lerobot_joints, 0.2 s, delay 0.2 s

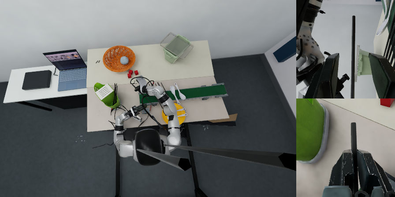R joints -90 -22 35 42 87 62 -12, 405 55 162, 43 60 -68, 52 -77 -36, 6. L joints -23 28 -4 -5 40 -55 -18, 265 2 162, 34 -93 14, 3 -13 -99, 35. Camera 53 -4 987, 30 -2 -95, -12 -99 -1
{"right_j1.pos": -90.1, "right_j2.pos": -22.4, "right_j3.pos": 34.6, "right_j4.pos": 42.2, "right_j5.pos": 87.3, "right_j6.pos": 61.8, "right_j7.pos": -11.7, "right_grip.pos": 7, "left_j1.pos": -22.6, "left_j2.pos": 27.9, "left_j3.pos": -4.2, "left_j4.pos": -5.0, "left_j5.pos": 40.2, "left_j6.pos": -55.2, "left_j7.pos": -18.5, "left_grip.pos": 43}

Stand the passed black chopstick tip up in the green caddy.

{"right_j1.pos": -90.2, "right_j2.pos": -22.4, "right_j3.pos": 34.6, "right_j4.pos": 42.2, "right_j5.pos": 87.3, "right_j6.pos": 61.8, "right_j7.pos": -11.7, "right_grip.pos": 0, "left_j1.pos": -26.3, "left_j2.pos": 22.3, "left_j3.pos": -8.0, "left_j4.pos": -5.5, "left_j5.pos": 44.1, "left_j6.pos": -50.3, "left_j7.pos": -20.8, "left_grip.pos": 26}
